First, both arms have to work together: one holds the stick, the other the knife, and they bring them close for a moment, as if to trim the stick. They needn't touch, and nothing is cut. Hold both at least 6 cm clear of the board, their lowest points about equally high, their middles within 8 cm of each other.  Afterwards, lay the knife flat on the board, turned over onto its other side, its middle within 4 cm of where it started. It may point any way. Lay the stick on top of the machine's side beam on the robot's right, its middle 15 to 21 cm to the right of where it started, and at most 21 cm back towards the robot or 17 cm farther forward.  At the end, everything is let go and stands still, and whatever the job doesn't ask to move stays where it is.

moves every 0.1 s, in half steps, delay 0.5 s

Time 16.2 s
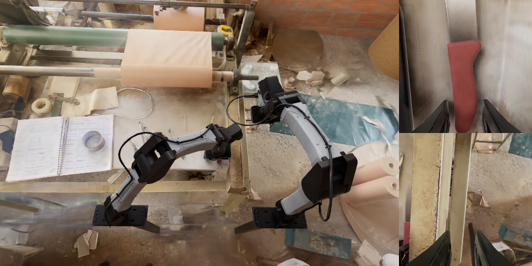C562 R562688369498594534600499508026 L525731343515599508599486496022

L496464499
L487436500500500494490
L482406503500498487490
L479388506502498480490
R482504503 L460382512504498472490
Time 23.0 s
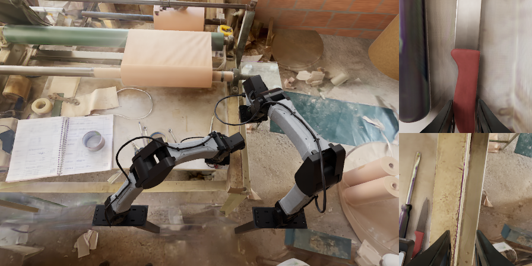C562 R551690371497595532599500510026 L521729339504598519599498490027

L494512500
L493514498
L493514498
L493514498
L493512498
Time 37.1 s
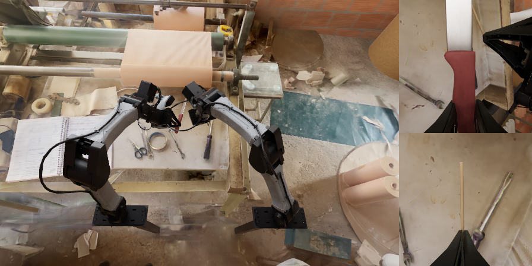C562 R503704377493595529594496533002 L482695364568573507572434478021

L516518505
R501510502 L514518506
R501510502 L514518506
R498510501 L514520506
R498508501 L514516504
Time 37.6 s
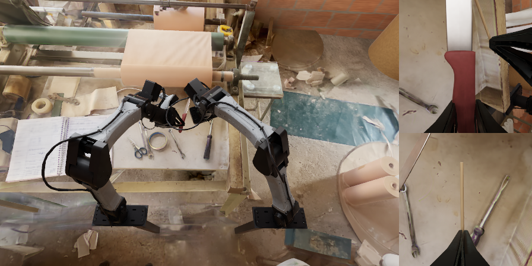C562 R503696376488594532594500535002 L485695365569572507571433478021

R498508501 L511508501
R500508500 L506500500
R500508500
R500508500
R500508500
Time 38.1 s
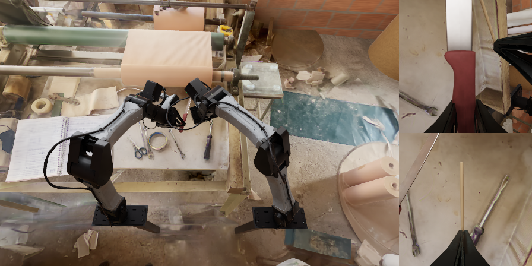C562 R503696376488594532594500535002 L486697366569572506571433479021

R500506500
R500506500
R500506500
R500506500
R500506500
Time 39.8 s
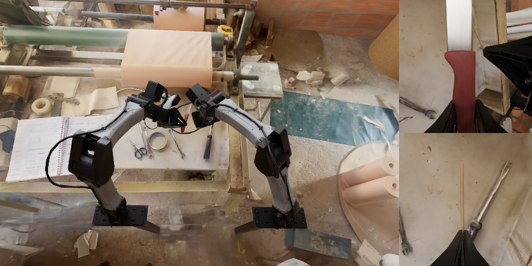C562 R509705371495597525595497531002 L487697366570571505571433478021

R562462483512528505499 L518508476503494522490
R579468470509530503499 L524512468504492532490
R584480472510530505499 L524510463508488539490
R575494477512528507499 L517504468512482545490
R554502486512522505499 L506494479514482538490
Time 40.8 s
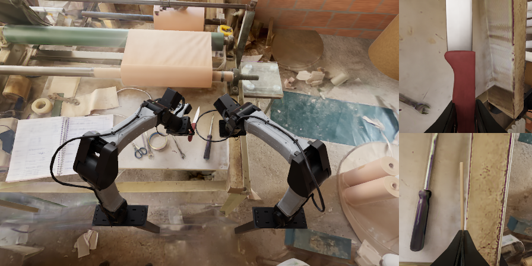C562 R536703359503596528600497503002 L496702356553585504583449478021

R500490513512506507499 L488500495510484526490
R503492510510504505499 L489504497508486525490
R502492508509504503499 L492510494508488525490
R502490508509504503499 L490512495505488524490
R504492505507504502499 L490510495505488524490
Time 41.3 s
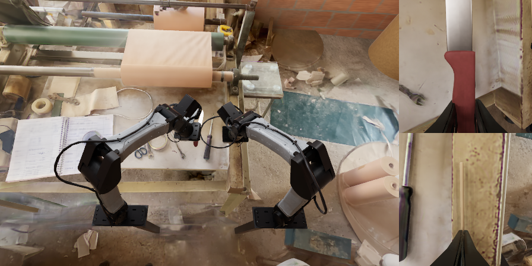C562 R538710359503596529600497501002 L500701351538592511591464480021

R505496503505504503499 L492508494507488523490
R504494501 L487506500508490519490
R506494498 L484506503507492515490
R507494496 L480504508505492511490
R507492496 L482504510505494509490
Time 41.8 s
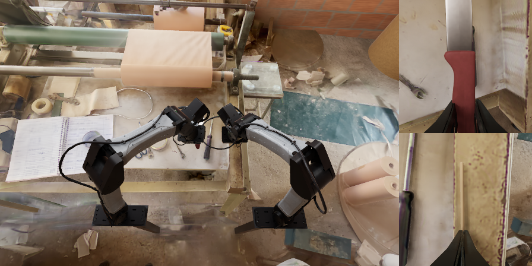C562 R537712360501595532600498500002 L501701349528595514595474482021

R507492496 L484504509505494509490
R506492494 L484504509505494509490
R506492494 L488502508504496507490
R506492494 L491502505504496505490
R503492497 L495500504
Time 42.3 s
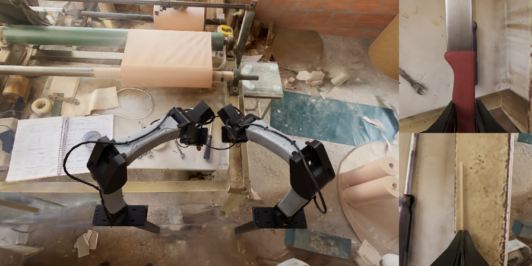C562 R537712360501594533600499500002 L502702348524596516596479484021

R501492498
R498494501
R496494501
R497494503
R497496503
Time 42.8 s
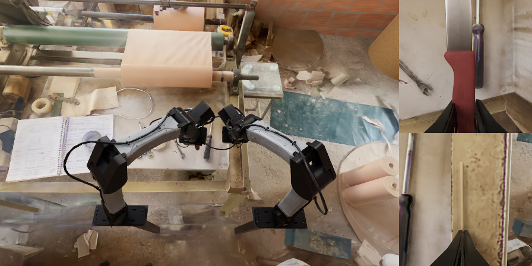C562 R538712360501594533600499499002 L500702349520596519597483486021

R497496503
R497496503
R497496503
R497496503
R497496503
R497496503
R494496508
R491496511
R491498511
R495504506
R499510502
R500512500
R500512500
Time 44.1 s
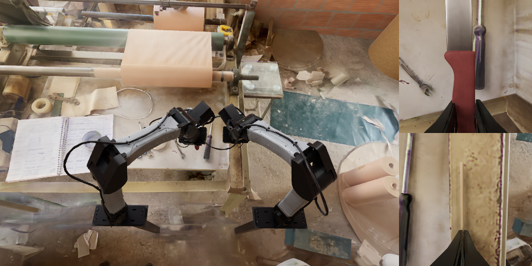C562 R538711360501594534600500498002 L500702349519596519598483486021

R500512500
R500512500
R500512500
R500510500
R500506500
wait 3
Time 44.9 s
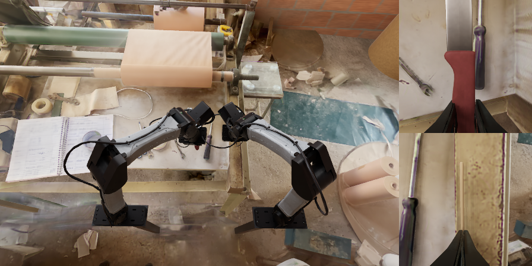C562 R537711361501594534600500498002 L500702349519596519598483486021

R501502498
R501504498
R501504498500500500523
R501504498502500499523
R501504498500500500516
R504504499
R504504499
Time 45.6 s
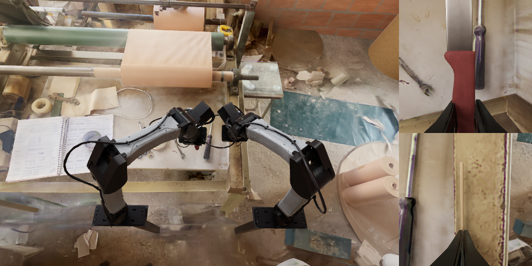C562 R537711361501594533600499498002 L500702349519596519598483486021

R501504498
R501482498
R502460499
R506430500
R511404501
R512408498
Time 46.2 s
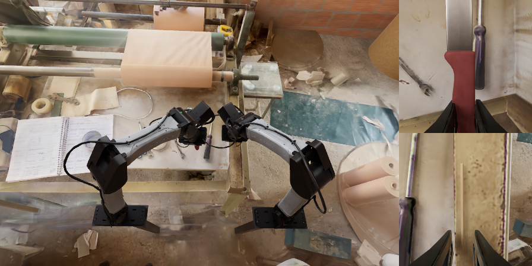C562 R537712361501594533600499498023 L500702349519596519598483486021

R537416491
R558426484
R566432482
R573432484 L521506494499500502490
R573436486502494499500 L543512485499500504490
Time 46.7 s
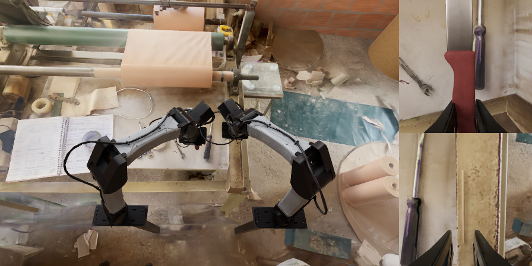C562 R538703362501594534600500498023 L500702349519596519598483486021

R565446486502492499500 L552512484500498506490
R557454487502492499500 L563518481501496510490
R550460485500490500500 L564520483502494512490
R550462485500492500500 L566522484504492513490
R534468488500492500500 L560540484503490516490
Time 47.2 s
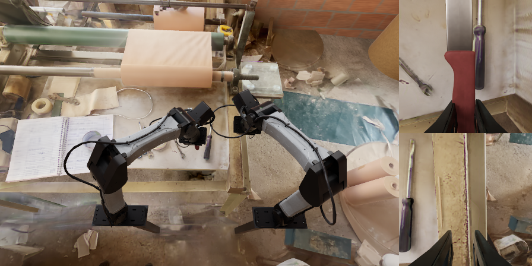C562 R550693361502594533600500495023 L502703348519596518598483485021

R515474489500492500500 L550554485503490518490
R500480492500492500500 L535556491503490516490
R496480495502494501500 L518564497504490513490
R497478497502496501500 L507562504505492509490
R498478499504496501500 L504554507506494505490
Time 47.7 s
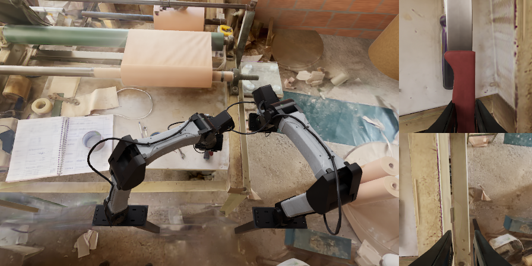C562 R562687360503594533600499495023 L518707343516597518598487484021

R498480499 L500556508506494505490
R497488497 L500556506504496505490
R497492497 L499552504504498505490
R498496499 L499546504504498505490
L499536502504498505490
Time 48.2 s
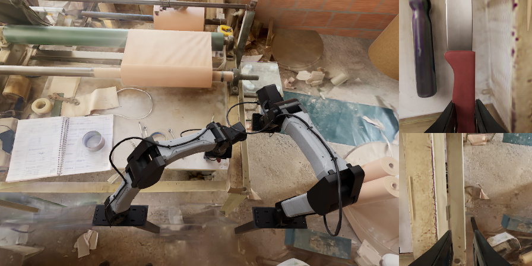C562 R563687359502595532600499497023 L523718341510598518599493487021

L499532502503498503490
L496532501504498505490
L494534502504498505490
L494536502504498505490
L494534502504498505490
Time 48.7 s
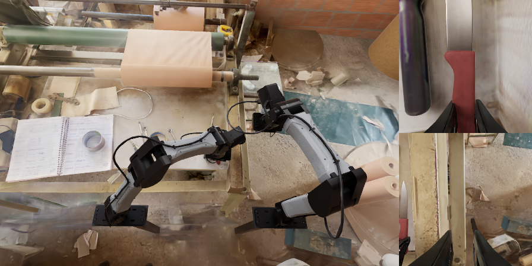C562 R562685359502594533600499498023 L523725341509598518599493488021

L494528502502498506490
L494522502502498506490
L494520502502498506490
L494518500504498505490
L494518500502498506490
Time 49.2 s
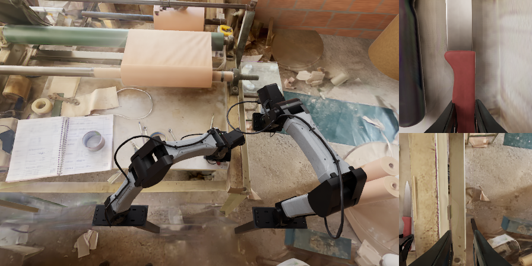C562 R562685359502594533600499498023 L524728341510598518599492488021

L494516500502498506490
L494512500
L496504501
hold
hold
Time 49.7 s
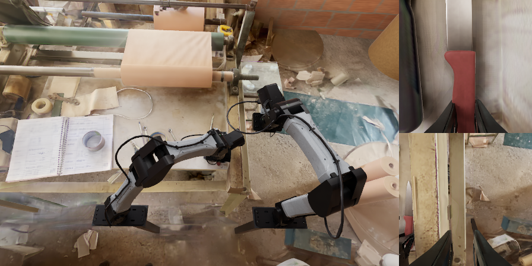C562 R562685359502594533600499498023 L523729341509598519599493488021

hold
hold
L499498498500500500514
L499498498500500500510
L499498498500500500509
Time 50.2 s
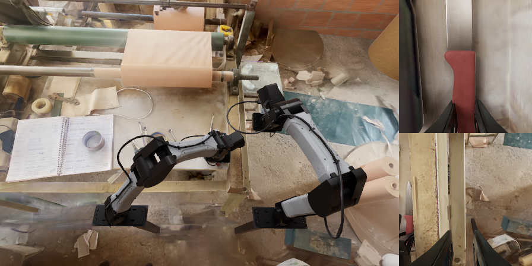C562 R562685359502594533600499498023 L523731342507598520599495489021

hold
hold
hold
L500480500
L500462500
L498430501
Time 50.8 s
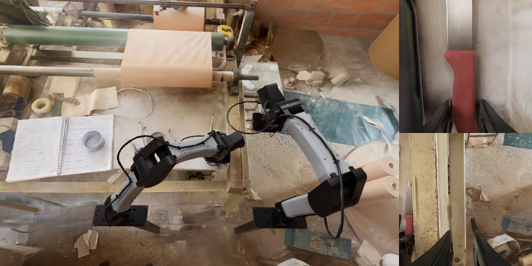C562 R562685359502594533600499498023 L523731342507598520599495489031

L498400501
L492378502
L483364499503502495500
L474364496
L467374495
L474410496
L480442496
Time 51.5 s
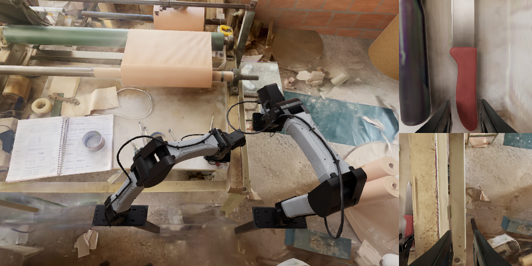C562 R562685359502594533600499498023 L522724341505598519599497489031

L488462502
L493468504
L497466505503502495500
L500466506503502495500
L500466508504502493500
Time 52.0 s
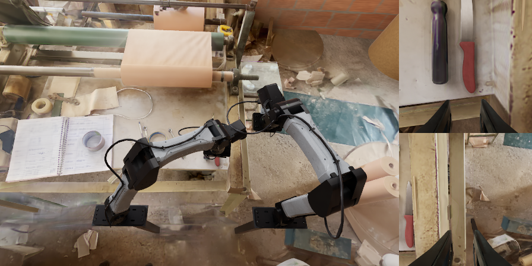C562 R562685359502594533600499498023 L519708339506598519599496489031

L502472508504500493500
L500482506
L501496504
L501506502
L502508499
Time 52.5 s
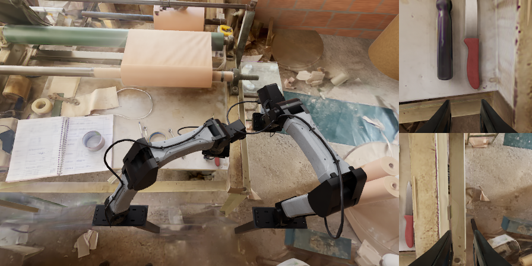C562 R562685359502594534600499498023 L518707339505598519599497488031

L502508499
L502508499
L500508500
L500508500
L499508498
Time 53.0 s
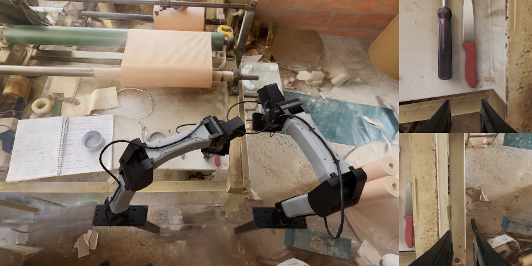C562 R562685359502594534600499498023 L518703340508598520599495488031

L500506500
L499506498
L500506500
L500506500
L500506500
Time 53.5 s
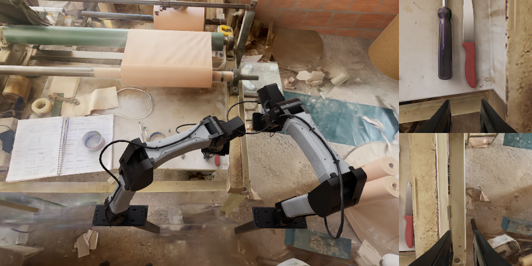C562 R562685359502594534600499498023 L518703340508598520599495488031

L500506500
L500506500
L500506500
L500506500
L499506498
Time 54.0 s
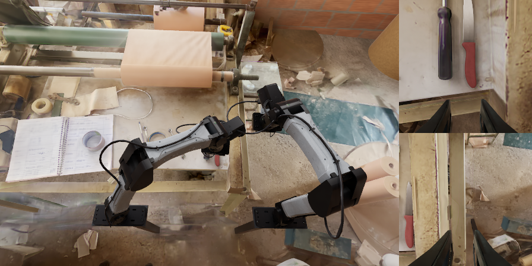C562 R562685359502594534600499498023 L518703340508598520599495488031

L499506498
done
